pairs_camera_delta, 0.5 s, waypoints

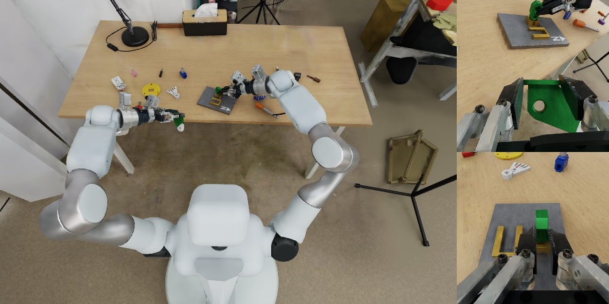R -36 -273 1090, -80 -4 60, 38 -81 45, 12. L -202 -161 999, 72 -18 67, 68 39 -62, 40. Camera 877, 1 -48 -88

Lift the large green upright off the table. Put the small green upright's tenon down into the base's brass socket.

R: position x=+1 y=+2 z=+2 rotation rx=-0.1 ry=+0.0 rz=+0.0 grip=-12 | L: rotation rx=-0.1 ry=+0.0 rz=+0.0 grip=-12
